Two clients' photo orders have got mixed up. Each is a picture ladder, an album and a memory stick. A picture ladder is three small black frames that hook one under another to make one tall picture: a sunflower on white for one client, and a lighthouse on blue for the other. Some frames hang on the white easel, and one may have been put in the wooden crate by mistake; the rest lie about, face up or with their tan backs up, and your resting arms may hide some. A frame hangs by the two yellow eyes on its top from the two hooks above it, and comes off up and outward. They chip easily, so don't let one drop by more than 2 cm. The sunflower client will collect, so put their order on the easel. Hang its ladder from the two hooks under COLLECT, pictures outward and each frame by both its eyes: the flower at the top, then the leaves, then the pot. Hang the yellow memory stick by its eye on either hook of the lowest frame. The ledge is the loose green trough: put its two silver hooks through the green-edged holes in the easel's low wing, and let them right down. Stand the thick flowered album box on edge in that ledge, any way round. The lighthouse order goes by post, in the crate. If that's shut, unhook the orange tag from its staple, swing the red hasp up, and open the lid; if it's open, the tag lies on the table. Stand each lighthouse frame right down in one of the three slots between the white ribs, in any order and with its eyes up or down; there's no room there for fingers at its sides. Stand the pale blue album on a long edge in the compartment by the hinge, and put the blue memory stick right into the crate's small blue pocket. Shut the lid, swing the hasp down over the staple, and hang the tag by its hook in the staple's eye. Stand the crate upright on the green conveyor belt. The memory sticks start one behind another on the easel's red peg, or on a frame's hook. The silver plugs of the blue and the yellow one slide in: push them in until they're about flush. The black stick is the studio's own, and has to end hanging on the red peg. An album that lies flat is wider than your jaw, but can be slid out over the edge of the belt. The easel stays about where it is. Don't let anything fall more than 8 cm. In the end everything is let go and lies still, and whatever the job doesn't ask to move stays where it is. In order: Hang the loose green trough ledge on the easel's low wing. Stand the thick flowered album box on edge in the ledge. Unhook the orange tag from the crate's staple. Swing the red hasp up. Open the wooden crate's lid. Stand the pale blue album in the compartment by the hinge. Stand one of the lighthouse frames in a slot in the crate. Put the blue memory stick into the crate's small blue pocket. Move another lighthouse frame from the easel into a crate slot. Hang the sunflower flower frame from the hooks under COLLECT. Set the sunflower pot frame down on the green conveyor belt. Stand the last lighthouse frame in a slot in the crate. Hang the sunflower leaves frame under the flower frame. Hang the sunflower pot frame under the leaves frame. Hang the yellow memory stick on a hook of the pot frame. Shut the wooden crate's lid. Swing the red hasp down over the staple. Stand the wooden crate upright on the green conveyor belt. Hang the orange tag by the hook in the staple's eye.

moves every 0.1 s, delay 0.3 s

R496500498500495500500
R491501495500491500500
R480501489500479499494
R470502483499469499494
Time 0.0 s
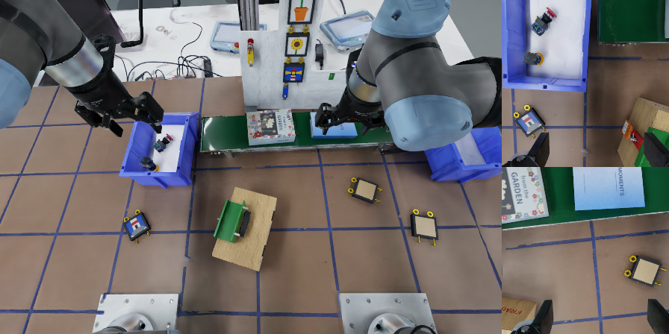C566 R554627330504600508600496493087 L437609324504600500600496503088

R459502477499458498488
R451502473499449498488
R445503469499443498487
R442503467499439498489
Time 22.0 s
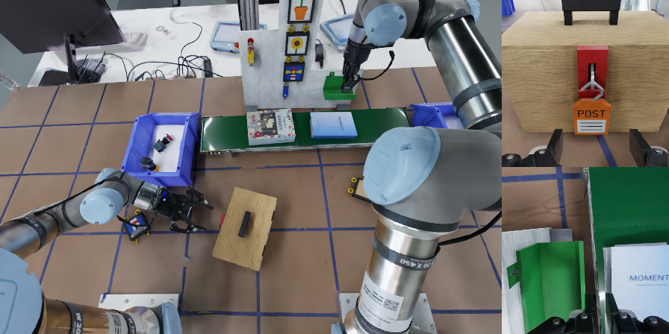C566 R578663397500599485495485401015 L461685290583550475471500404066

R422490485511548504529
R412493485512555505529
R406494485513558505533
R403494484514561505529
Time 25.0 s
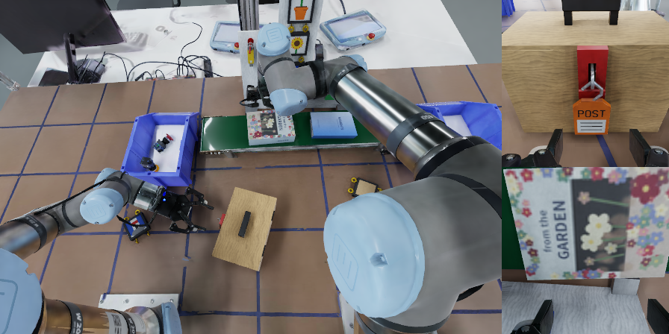C566 R510667389498597526400500494087 L461685290583550475471500404066

R500523497
R501514487
R501508479
R501504473
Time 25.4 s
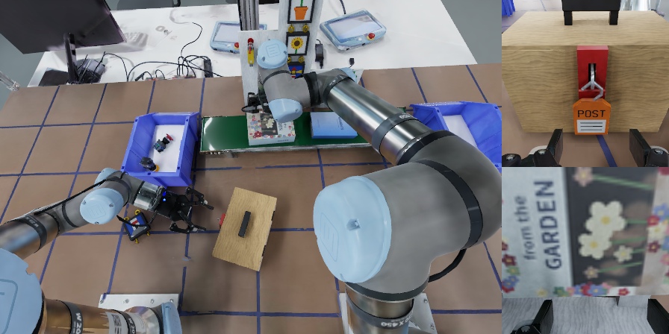C566 R510679393498597526400500494087 L461685290583550475471500404066

R501499470
R501498469
R501498471
R501498474
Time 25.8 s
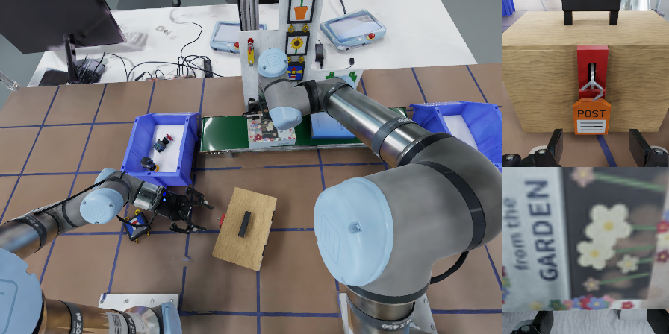C566 R510682389498597526400500494087 L461685290583550475471500404066

R501490483
R500481490
R500466495502498499500
R500454497503496498500
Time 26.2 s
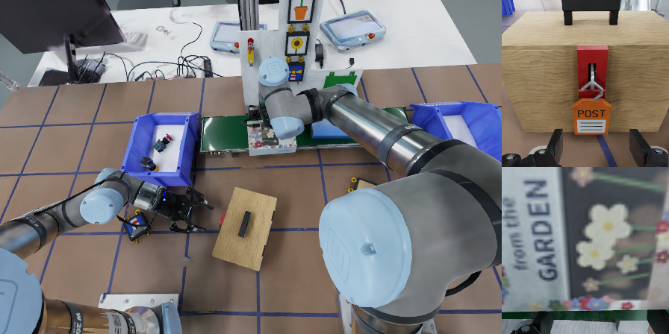C566 R510682382498597526400500494087 L461685290583550475471500404066

R501453489508489494500
R502457479513483490500
R504463463520473485500
R505469450526466481500
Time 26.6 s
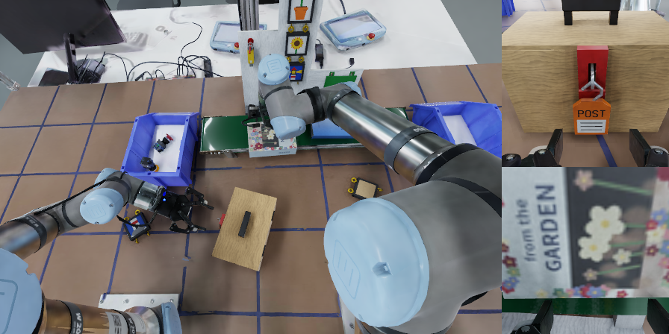C566 R510676380499596527400501492087 L461685290583550475471500404066

R505471440531460478500
R506471433534456476500
R506474430536454475500
R507476430537453474500
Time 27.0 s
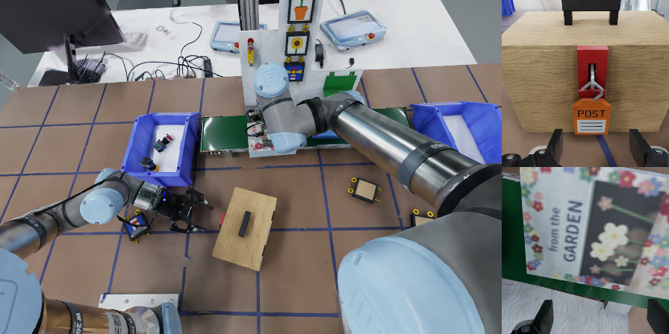C566 R511668373502591541405514474087 L461685290583550475471500404066

R509485435538453473500
R510493440538453473500
R513507449538453473500
R514518456538453473500
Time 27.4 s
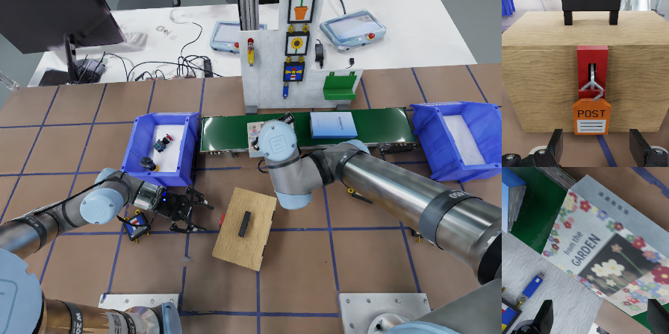C566 R512662357499576565426543449087 L461685290583550475471500404066

R516529464537454474490
R517535470537455474490
R514534477532461478487
R512531482527467481487
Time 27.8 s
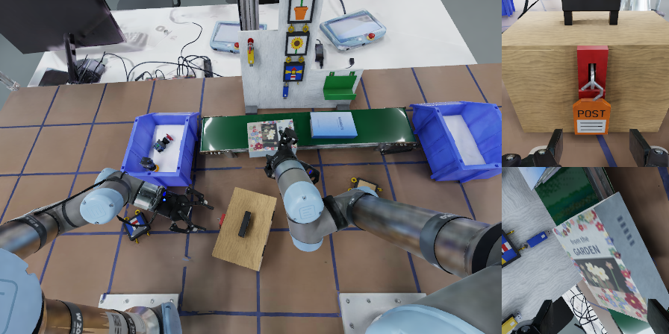C566 R514664345483554582461573444087 L461685290583550475471500404066

R506524493519477486494
R500518503513486491500
R498512506507492495500
R497507507504496498500
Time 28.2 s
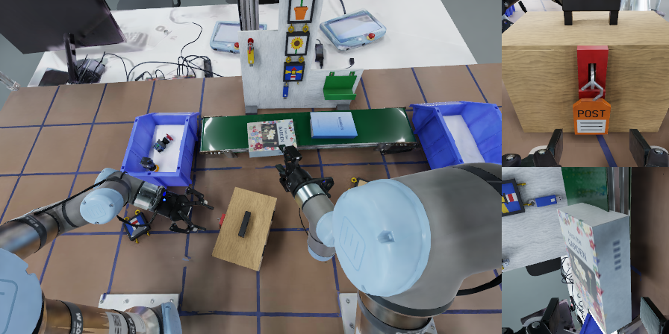C566 R518672340463537585493591458076 L461685290583550475471500404066

R498504505
R499501503
hold
hold
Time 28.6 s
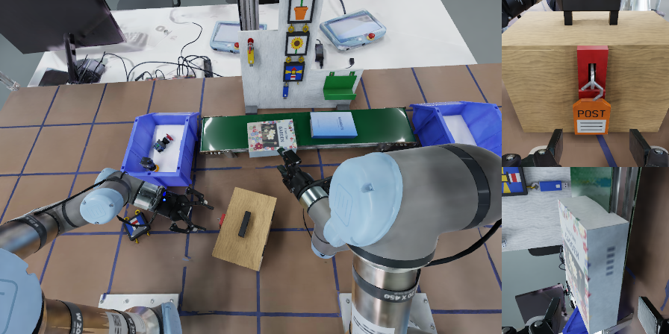C566 R518676340457532584502594465074 L461685290583550475471500404066

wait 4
R497503507
R494506515
R489510524
R486513530
R485513531
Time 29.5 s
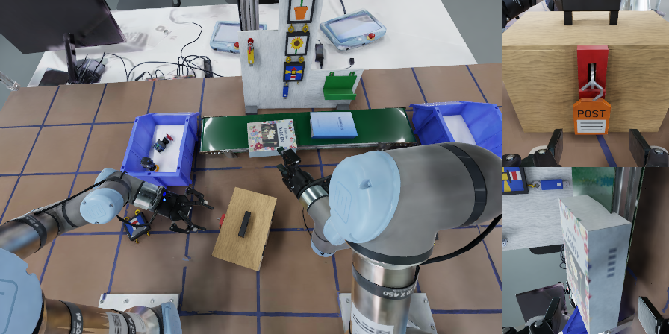C566 R518676341457532584503594466074 L461685290583549475471500404066

R485513530
R487511524
R489509519
R492506513
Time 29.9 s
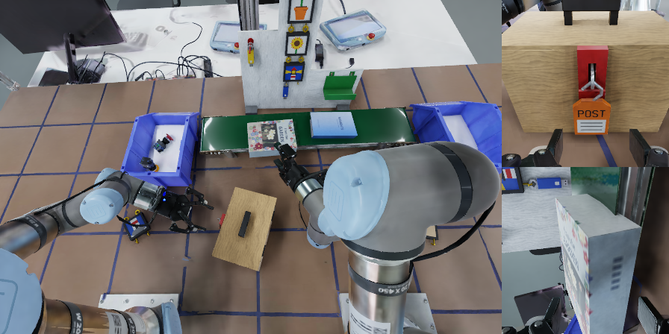C566 R515679348457532584503594466074 L461685290583549475471500404066

R495504508
R497502504500500500462
R498502501500500500462
R499501500500500500462
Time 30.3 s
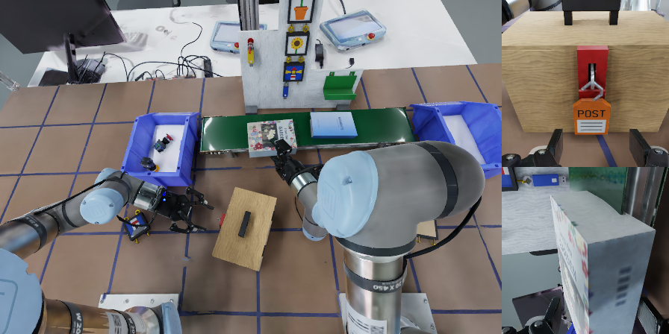C566 R512681353457532584503594466074 L461685290583549475471500404066

hold
R499500500500500500473
R500500500500500500482
R500500500500500500482
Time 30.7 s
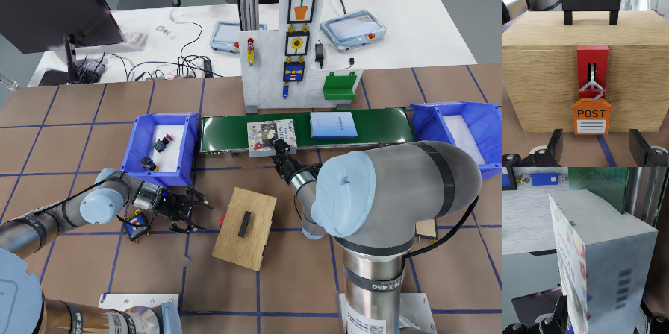C566 R512681354457532584503594466058 L461685290583549475471500404066

R500500499500500500482
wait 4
R500492499
R500485498
R500471496
R500458494
R500455493500500500484
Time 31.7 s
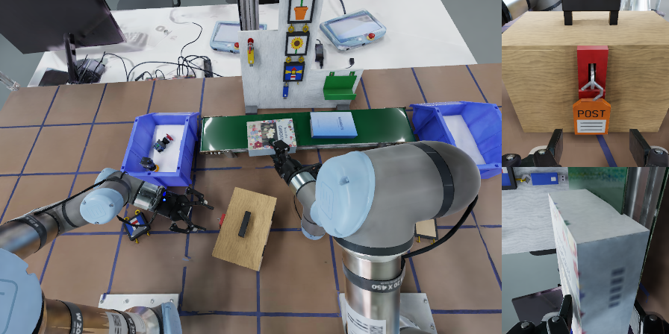C566 R512681354457532584503594466053 L461685290583549475471500404066

R500456493500500500485
R500467495500500500486
R500478497501500500486
R500487499
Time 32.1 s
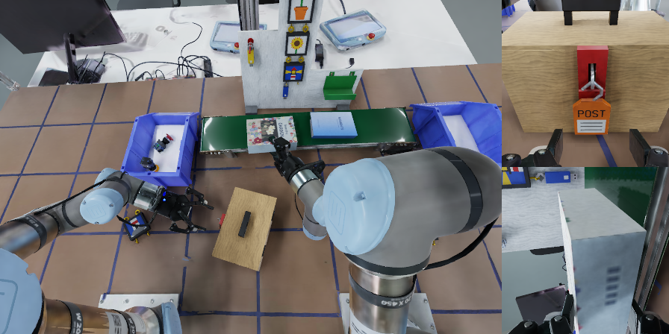C566 R512673352457532584503594466050 L461685290583549475471500404066

R500493500
R500496500
R500497500
R500497500
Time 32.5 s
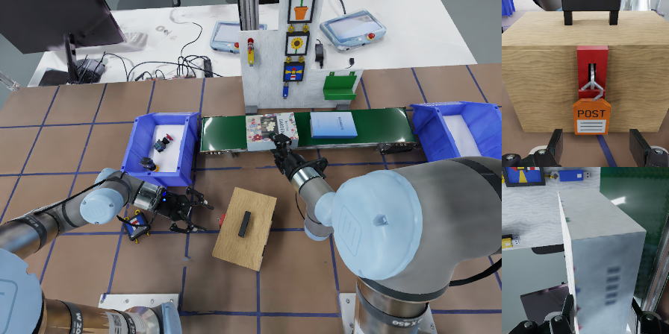C566 R512667351457532584503594466050 L461685290583549475471500404066

R500498500
hold
hold
hold
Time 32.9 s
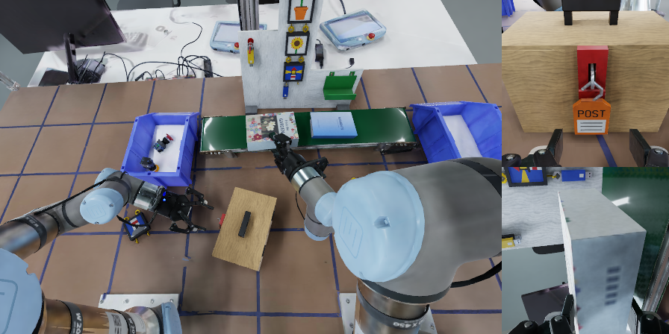C566 R512667351457531584503594466050 L461685290583549475471500404066

hold
R507496504495501500490
R513492507492501500490
R529480516481501499490
R543470524473502499490
R556460531465502499490
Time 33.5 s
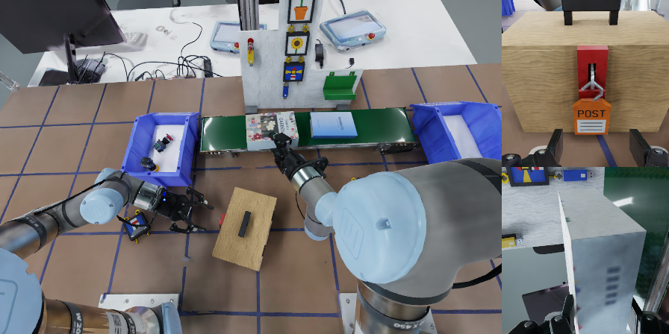C566 R512666351457532584503594466050 L461685290583549475471500404066

R550464525469502500490
R556460527466502500490
R545467520473502500490
R553465525468502500490
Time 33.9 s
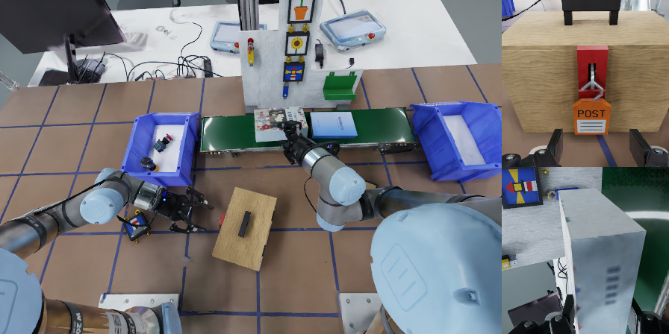C566 R521660357458548577503586448050 L461685290583549475471500404066

R543472519474502500490
R552468525468502500490
R542474519474502500490
R554474526467502500490
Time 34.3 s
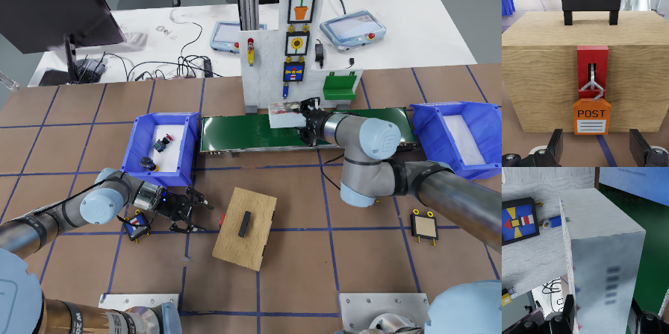C566 R533652363459566563502570428050 L461685290583549475471500404066

R543480520474502500490
R556478527466502500490
R568481533458503499490
R580482540450503499490
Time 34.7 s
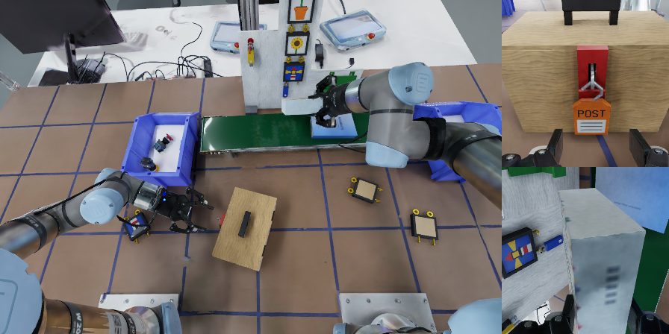C566 R544646369460579546501551414050 L461685290583549475471500404066

R580485541450503499490
R577488540452503499490
R563498543461502500490
R548508545470502500490
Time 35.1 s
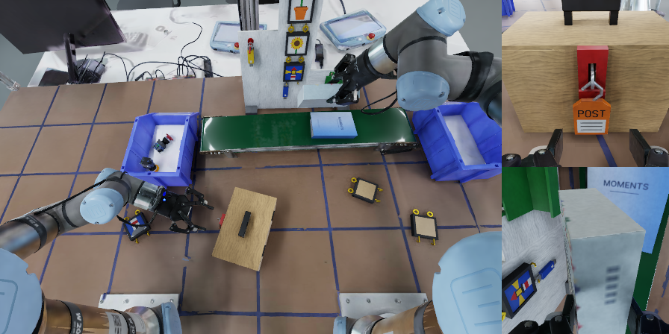C566 R558641377461590521499522403050 L461685290583549475471500404066

R531515542481501500490
R518519538489501500490
R510516527494501500490
R505511518
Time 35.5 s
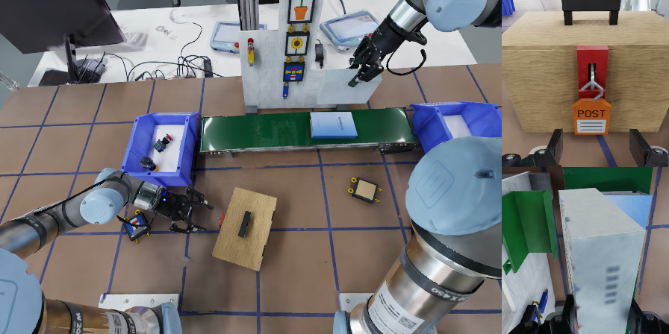C566 R574639387461592491497489401049 L461685290583549475471500404066

R503507510
R502504505
R501503502
R501502501
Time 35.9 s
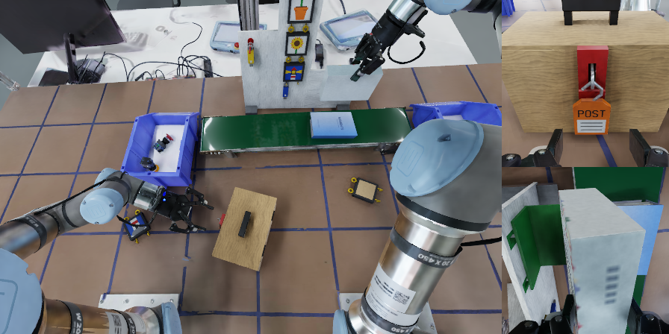C566 R577643395461591485496483402049 L461685290583549475471500404066

hold
hold
hold
hold
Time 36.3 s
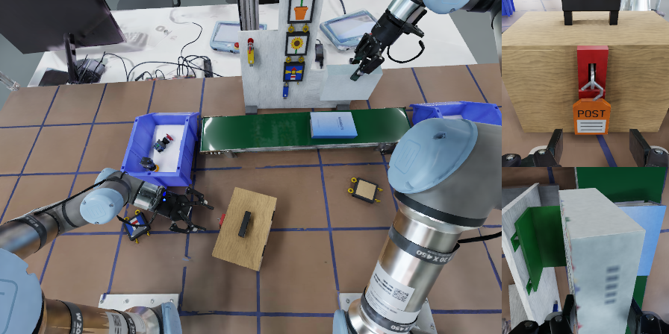C566 R577644396461591485496482402049 L461685290583549475471500404066

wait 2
R501499506
R502498512498499501490
R502499521
R502500527
R501503529
R500506529
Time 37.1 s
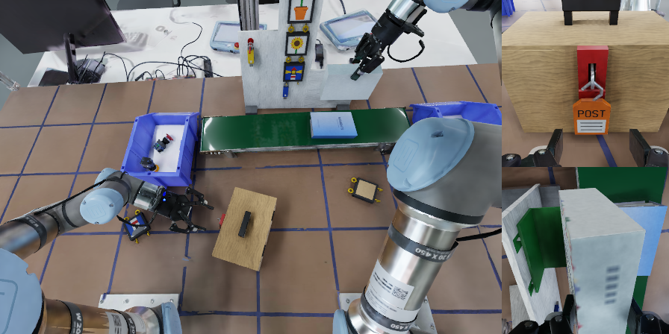C566 R578644397461591484496481402049 L461685290583550475471500404066

R499509523
R499511516
R499513509
R498514504
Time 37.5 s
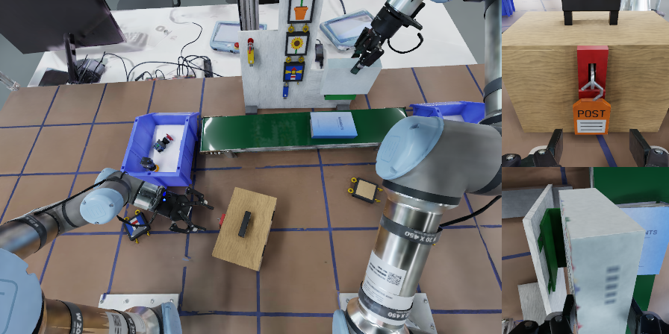C566 R579644404461590483497480402049 L461685290583549475471500404066

R498515501
R498516500
R498512499
R498510499
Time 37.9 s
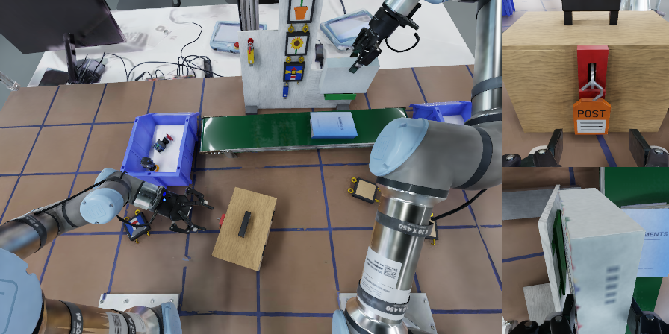C566 R579647406461590483497480402049 L461685290583549475471500404066

R498506499
R498503499
hold
hold
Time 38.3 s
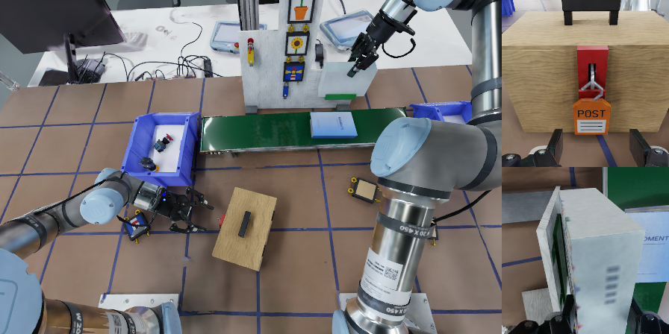C566 R579651406461590483497480402049 L461685290583549475471500404066

hold
hold
hold
R499499500500500500522
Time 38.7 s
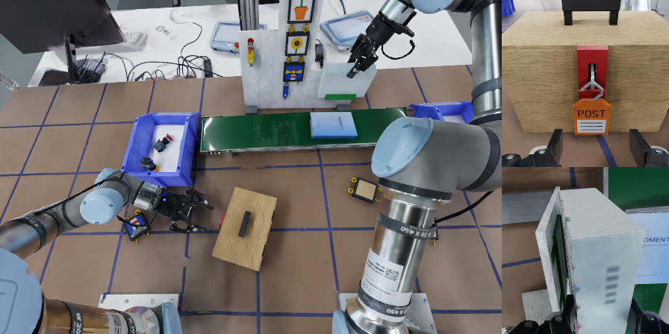C566 R579652406461590483497480402049 L461685290583549475471500404066

R499499500500500500522
R500499500500500500522
R500499500500500500522
R501499500500500500517
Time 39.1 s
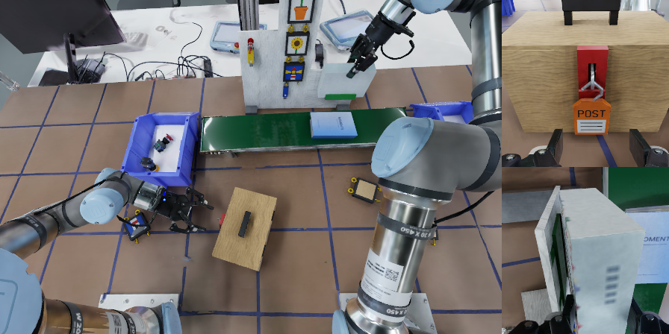C566 R578652406461590483497480402049 L461685290583550475471500404066

R501500501
hold
hold
R501502500
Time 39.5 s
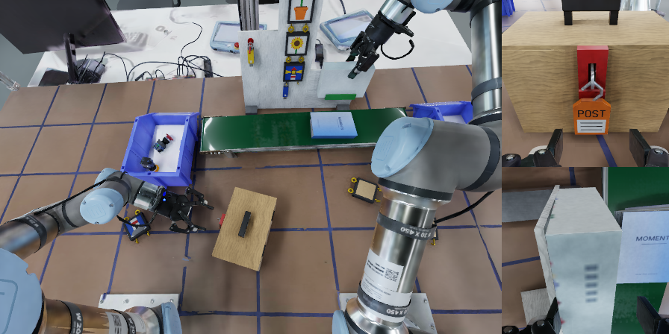C566 R578651406460590483497480402071 L461685290583550475471500404066

R501503500
R500502500
hold
hold
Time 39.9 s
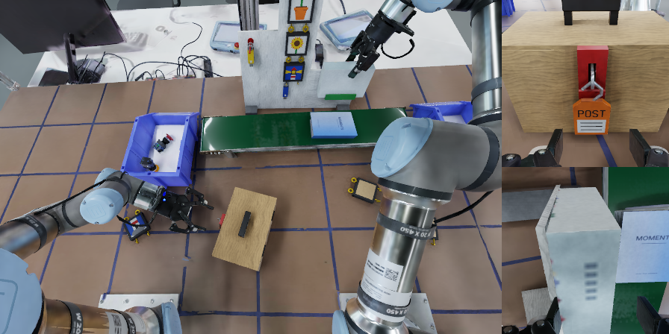C566 R578651406461590483497480402071 L461685290583550475471500404066

R500497500500501504500
R500494500500501508500
R499489501500502514500
R498485502500503519500
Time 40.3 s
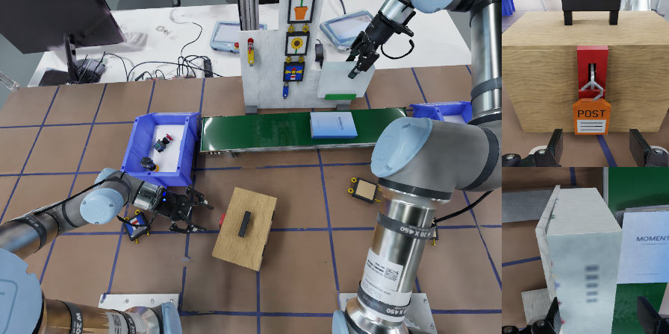C566 R578651406460590483497480402071 L461685290583550475471500404066

R498481502501503523500
R498480502501504525500
R498480498501503523500
R499480495501503520500
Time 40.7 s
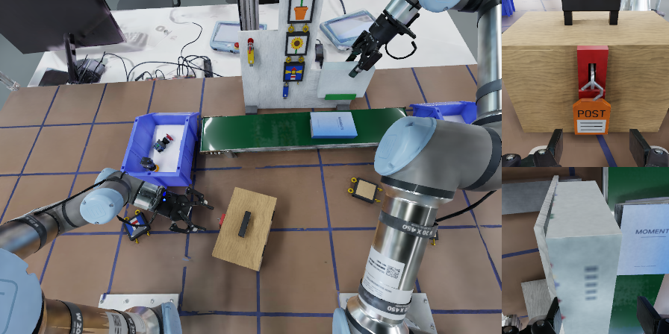C566 R578650406451586483497479402071 L461685290583550475471500404066

R499480480501502513500
R499479466500501508500
R497479453500506503500
R496481444499511499500
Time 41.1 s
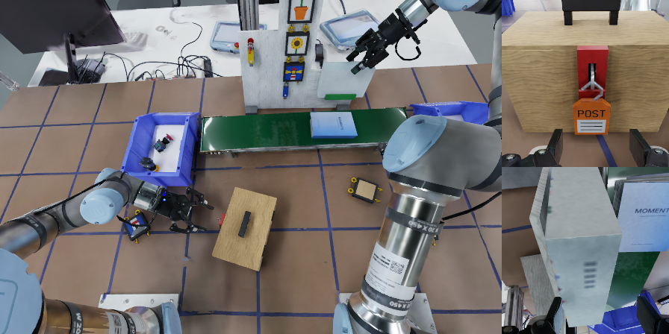C566 R578646406436575485499480402071 L461685290583550475471500404066

R494491451498521494500
R492500460497530491500
R491510470496540487500
R490517478495548485500
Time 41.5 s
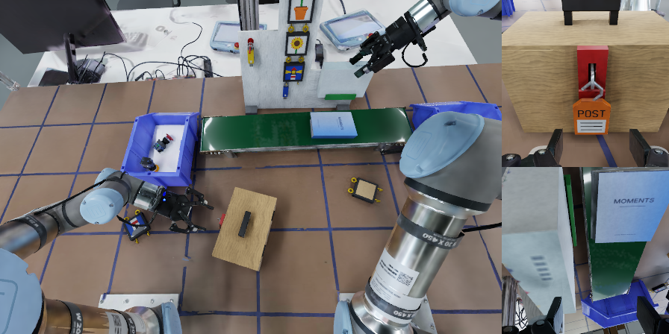C566 R578641397432572488495479402071 L461685290583550475471500404066

R489522483494553483507
R488524485494556482507
R488524487494558482510
R489524487494559482510
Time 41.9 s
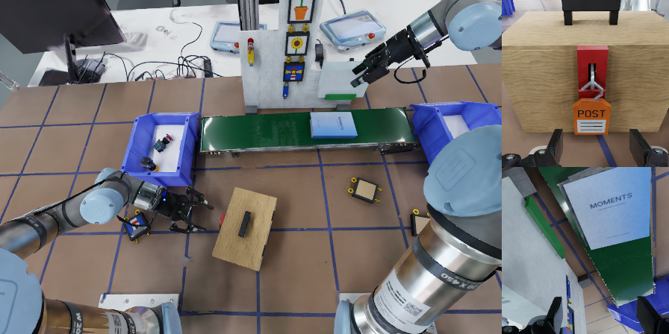C566 R576643389439579505464478409071 L461685290583550475471500404066

R489524488494559482508
R490524488494559482506
R491522488495556483506
R492520489495552483505
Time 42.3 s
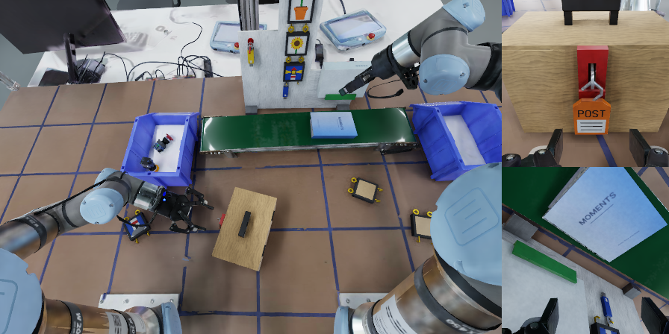C566 R573650386459588524424482437079 L461685290583550475471500404066

R493515491497542486500
R494511493498533489500
R496507495499522493500
R497505497499513496500
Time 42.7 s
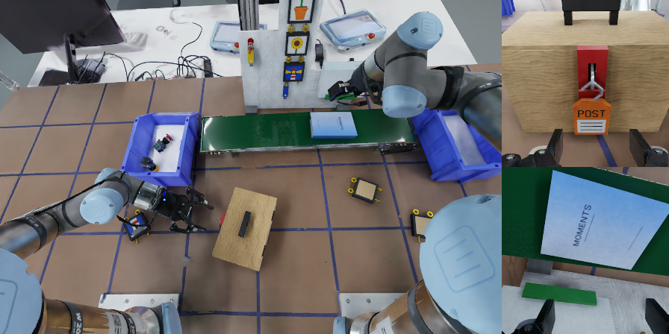C566 R570656383486594531402492480085 L461685290583550475471500404066

R498502498500507498500
R498501499500504499500
hold
hold
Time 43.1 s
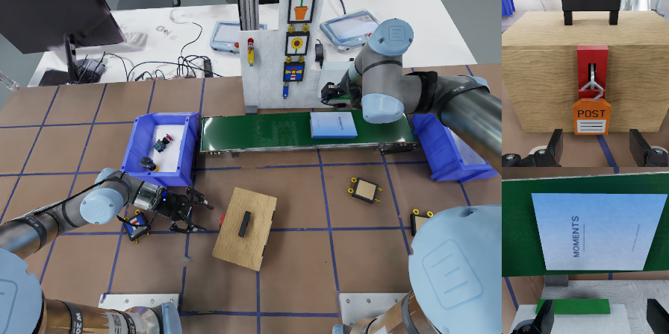C566 R569659382500595531400499501086 L461685290583550475471500404066

hold
hold
hold
hold
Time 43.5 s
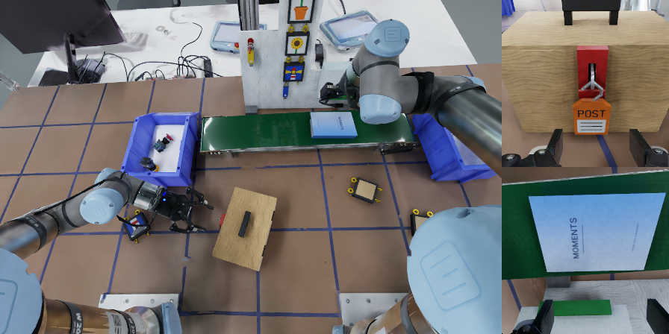C566 R569659382501595531400500504086 L461685290583550475471500404066

hold
L505503499
L509506498
L517511497
L524515495
L525516495
L525515494
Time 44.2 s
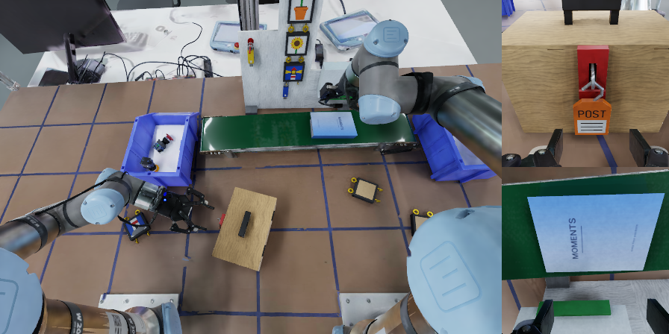C566 R569659382501595531400500504086 L462685290583550475471500404066

L520512495
L516509496
L510506497
L506504498
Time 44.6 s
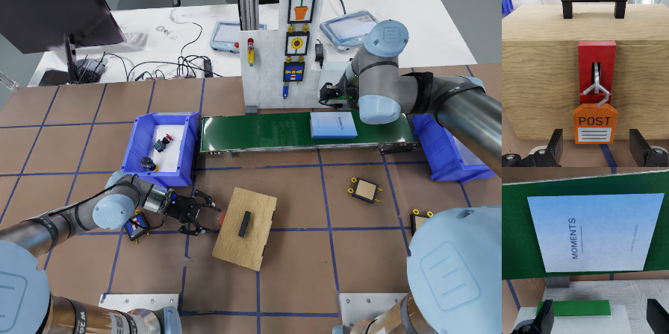C566 R569659382501595531400500504086 L467689289583550475471500404066

L504502498500500500467
L502501499500500500467
L502501499500500500467
hold
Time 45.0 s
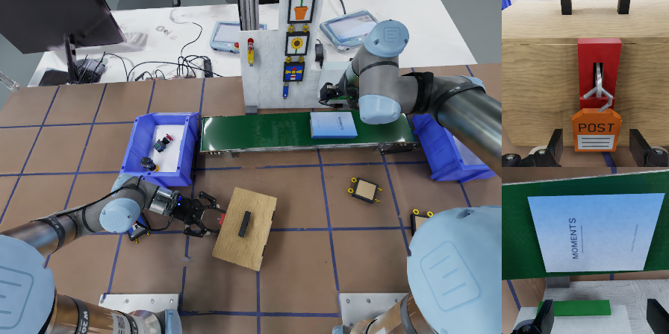C566 R569659382501595531400500504086 L470690288583550475471500404066

L501500500500500500481
L500500500500501500489
L500500500500501500489
L499500500500500500489
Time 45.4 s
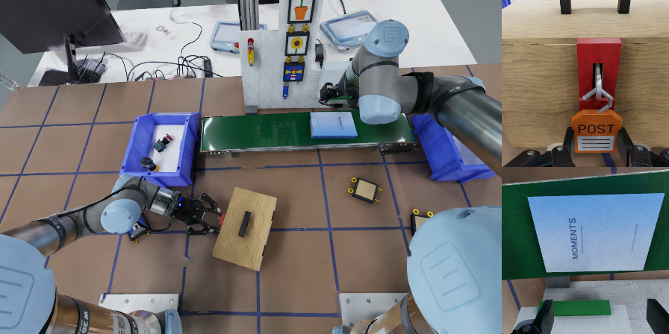C566 R569659382501595531400500504086 L471691288583550475471500404043

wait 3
L498500501502500501490
L498499502503500502490
L497499503505500504490
L496499503506501505490
L496498504507500505490
L496498504508500506490
L497498505510500503490
